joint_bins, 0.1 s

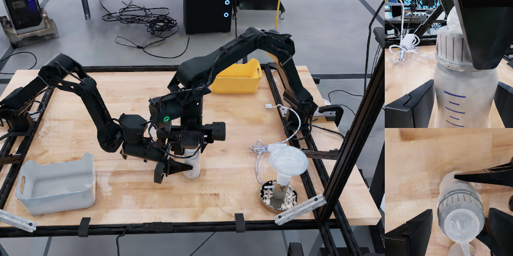R joints 29 122 104 -72 0 -56, -192 -98 106, 0 -1 -100, 6 100 -1, 49. L joints -20 142 67 69 -7 0, -192 -96 58, -24 -97 -10, -97 24 1, 46. Camera -873 -73 813, 74 -3 -68, -3 -100 1

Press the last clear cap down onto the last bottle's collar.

128 128 143 113 128 130 161 128 128 128 128 128 128 2
